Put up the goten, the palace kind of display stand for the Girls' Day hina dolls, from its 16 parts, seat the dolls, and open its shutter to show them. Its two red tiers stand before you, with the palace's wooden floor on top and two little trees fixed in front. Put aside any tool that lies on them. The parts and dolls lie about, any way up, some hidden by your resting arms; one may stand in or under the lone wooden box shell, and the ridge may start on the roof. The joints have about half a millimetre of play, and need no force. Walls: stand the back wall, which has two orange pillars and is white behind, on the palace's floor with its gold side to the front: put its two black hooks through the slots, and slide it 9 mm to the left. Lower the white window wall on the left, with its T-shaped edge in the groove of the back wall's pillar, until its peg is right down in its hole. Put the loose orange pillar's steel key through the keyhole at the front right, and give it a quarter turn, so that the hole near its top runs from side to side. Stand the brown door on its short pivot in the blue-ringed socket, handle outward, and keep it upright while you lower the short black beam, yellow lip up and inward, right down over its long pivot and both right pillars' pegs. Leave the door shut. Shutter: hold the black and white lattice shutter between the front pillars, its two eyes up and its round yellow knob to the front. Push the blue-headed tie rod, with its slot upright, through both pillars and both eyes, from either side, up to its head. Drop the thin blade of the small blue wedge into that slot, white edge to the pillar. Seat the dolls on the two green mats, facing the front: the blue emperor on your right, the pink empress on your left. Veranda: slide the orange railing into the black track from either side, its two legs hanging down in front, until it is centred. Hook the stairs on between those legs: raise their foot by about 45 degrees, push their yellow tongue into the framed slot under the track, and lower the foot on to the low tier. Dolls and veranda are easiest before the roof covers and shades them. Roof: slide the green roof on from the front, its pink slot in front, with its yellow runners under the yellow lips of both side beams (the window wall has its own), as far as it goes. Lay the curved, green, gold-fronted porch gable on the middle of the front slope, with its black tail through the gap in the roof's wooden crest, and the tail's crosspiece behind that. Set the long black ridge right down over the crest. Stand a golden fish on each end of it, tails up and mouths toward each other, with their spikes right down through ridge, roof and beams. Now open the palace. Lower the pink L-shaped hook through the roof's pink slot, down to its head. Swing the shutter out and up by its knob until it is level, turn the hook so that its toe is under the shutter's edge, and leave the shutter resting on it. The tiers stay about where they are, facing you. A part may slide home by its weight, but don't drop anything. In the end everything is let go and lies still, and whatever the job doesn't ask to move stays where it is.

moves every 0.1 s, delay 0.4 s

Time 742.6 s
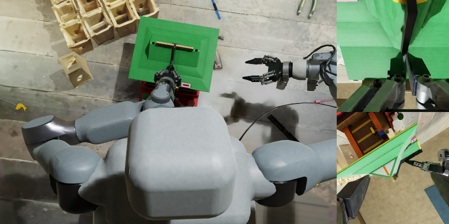C580 R564808346406534508476453415080e636721273 L501816353515572568402503519006e403764278

hold
hold
L500501501500500500514
L500501501500500500511
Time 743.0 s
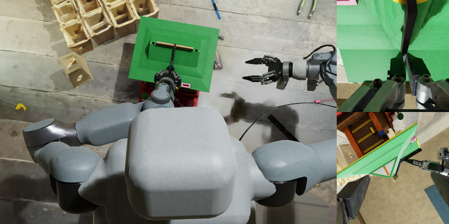C580 R564808346406534508476453415080e636721273 L501817353515572568402503519006e404765276

L499500500500500500509
hold
hold
hold
hold
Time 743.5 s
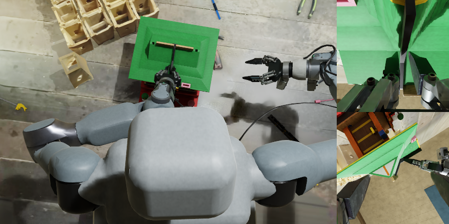C580 R564808346406534508476453415080e636721273 L501818353515572568402503519015e404765276

R503506496499501495460 L499490497500500498500
R507513492499502491460 L499481494499501497500
R513520485497502486463 L499477492499501495514
R516525481496502482482 L499477493500501494514
R522530476495503478493 L499488494499503491510
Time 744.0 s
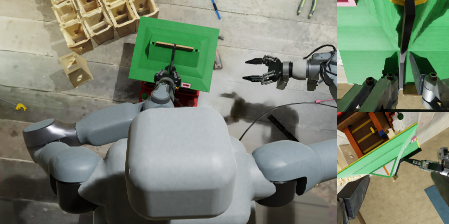C580 R564809346407537508474453416070e636719272 L500817353515572568402504519015e403764275

R525533474495503475500 L500497496498504488500e475486483
R529538470494503473500 L496503498497504486500e472481480
R531539468494504473500 L497504497496504484500
R534541466494504473500 L494504499497504485500
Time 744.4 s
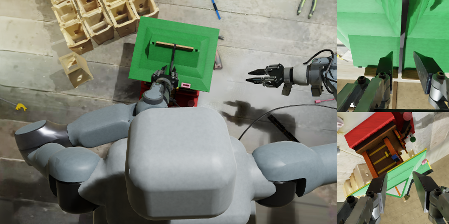C580 R574822339424564510455460420033e639711267 L501809350527571565404515523029e395760272

R536542464494503473500 L494504499497504485500
R537542465494503474500 L492504498497504486500
R537541465494504475500 L491503499497504486500
R534538467495503477500 L492502498497504486500
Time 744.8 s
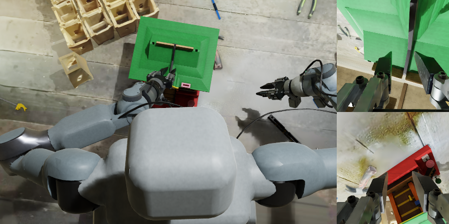C580 R588837329452587508439473426033e641706263 L501810348545566560411536528029e386752266

R531536469495503479500 L490501499497503486500
R521534478496502486500 L490500498496504484500
R511534486498501493500 L488500498496505484500
R510527492499501495500 L484500499496504484500
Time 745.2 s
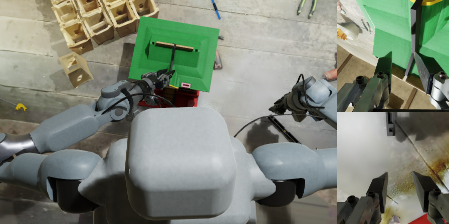C580 R604854317488599503428494431033e640709264 L500809347563556553423556532029e378744261

R509521492499501496500 L484498498496505483500
R506511495 L482497497496505481500
R503504496 L479497498495505481500
L476497497495505481500
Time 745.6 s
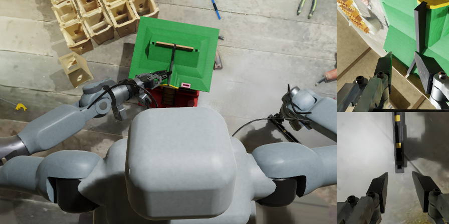C580 R610867311502600500426502432033e638716267 L498807344580541545443575533029e374738258

L476494498496505481500
L477495499496505483500
L478496500496505484500
L480497500496504487500
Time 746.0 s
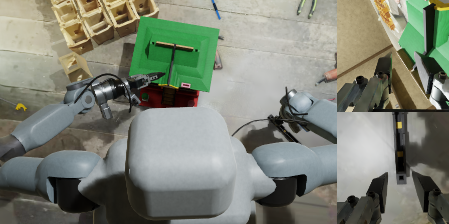C580 R611869310504600500426503433033e637719267 L491802341592517535471590533029e374738258

L482498500497503489500
L487499500498502492500e507510501
L492501500498501495500
L495500501
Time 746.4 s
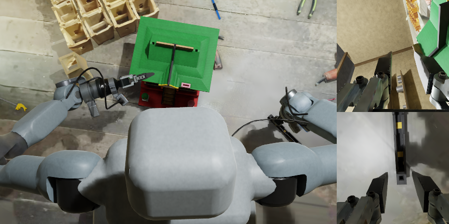C580 R611869310504600500426503433033e637719267 L483798340596495527497596529029e376742259

Re500497505 L498501501
Re500497505
R501499502
R500499503
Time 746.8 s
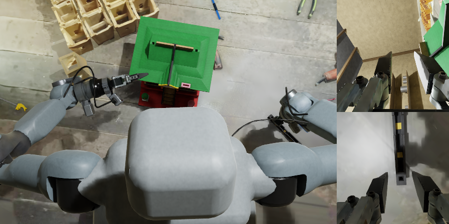C580 R611870310504600500426503433033e637719268 L479797340596488525505596527029e378745260

R500499503
R500499502
hold
hold
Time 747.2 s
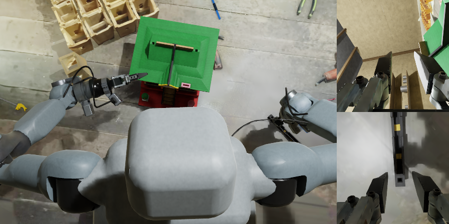C580 R611870309504600499426503433033e637718269 L479797340596488525505596527029e378745260

hold
R500503500499499501500
R500506500
R501508500500500501500
R500506499
R501507497499499502500
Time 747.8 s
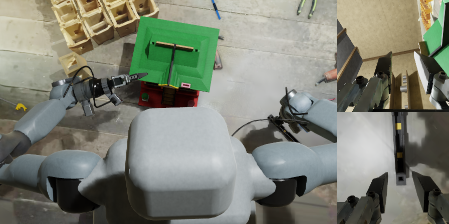C580 R611870310503600499426502432033e637719269 L479797340596488525506596527029e379745260

R499508497
R501509498
R500507499499500501500
R500507497
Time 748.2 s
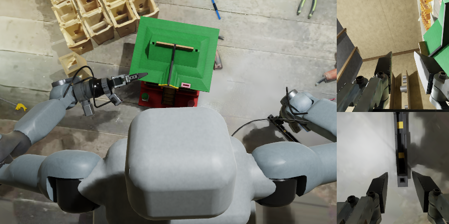C580 R611872310501600499427500432033e637720269 L479797340596487525506596527029e379745260

R501507498
R499507499e498502507
R500508498e497502508
R501508500
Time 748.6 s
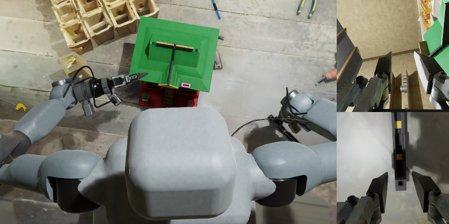C580 R612874310500600498427499432033e636721271 L479797340596487525506596527029e379745260

R501507500
R500507500
R500508499
R500508498
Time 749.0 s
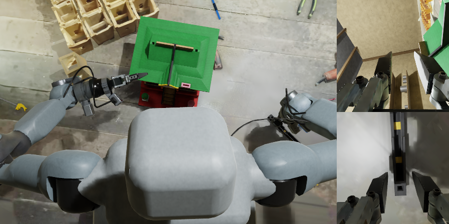C580 R612877310500600498427499432033e635723272 L479797340596487525506596527029e379745260

R500505498500500500467
R500503498500500500467
R500502498500500500478
R500502498500500500486
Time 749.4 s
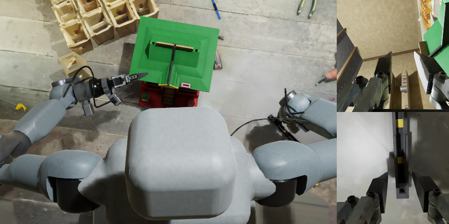C580 R612880310500600498427499432028e634724273 L479797340596487525506596527029e379745260

R500502498500500500486
R500502498500500500486
R500502498
R500500500
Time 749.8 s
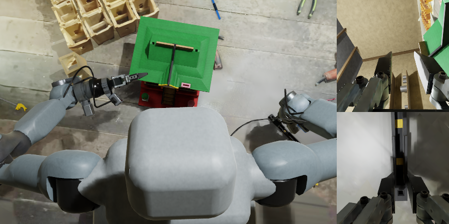C580 R612880310500600499427499432015e635723273 L479797340596487525506596527029e379746260

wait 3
R500501498
R500502497
R500502497
R500502497
R500502497
R500502497
R500502497
R500502497
R500502497
R500502497
R500502497
R500502497
R498492498 L508499502
R496482499500501502490 L517498505
R491470503500502505490 L524495506
R486463508501503506490 L526494506
R474458513502506511490 L522495505
R463456516503508516490 L517495504
R460453520504509519490 L508497502
R458452520503510520490 L503498501
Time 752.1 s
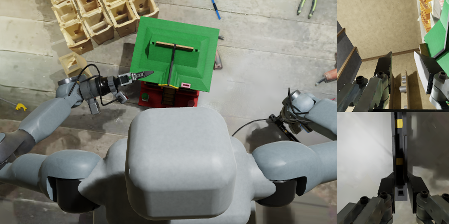C580 R608868310493600499424494435015e638716269 L488797342596488525505596526029e381748262

R458452520503510520490
R457453521504510520490
R457454520503511521490
R457455519503511521490
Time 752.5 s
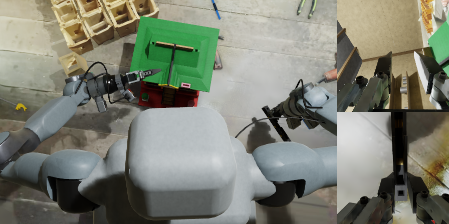C580 R594851316471595504420478445015e640707264 L491796343596487525506596527029e382749262

R456457520504511521490
R455458520503511522490
R453461518503511523490
R453463519503512523490
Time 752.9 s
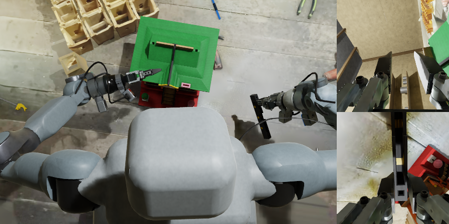C580 R577832325445582516422456456015e641701260 L491796343596487525506596527029e382749262

R450467518503512524490
R447469517503512525490
R447473517502512525490
R447475517502512525490
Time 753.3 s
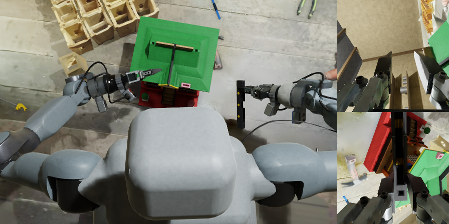C580 R558815334426559532433434467015e641701260 L491796343596487525506596527029e382749262

R448478518503512525490e489549507
R449481517503512525490e484557504
R455484518503512523490
R458487517502511521490
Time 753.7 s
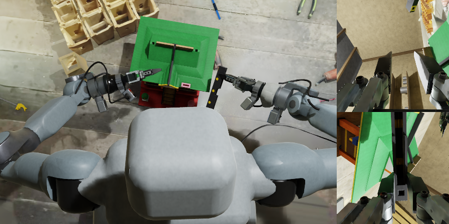C580 R537802344417528549455415473015e639712264 L491796343596487525506596527029e382749262

R466490515502509517490
R472492512502507514490
R482496509501506510490
R486497506501504508490
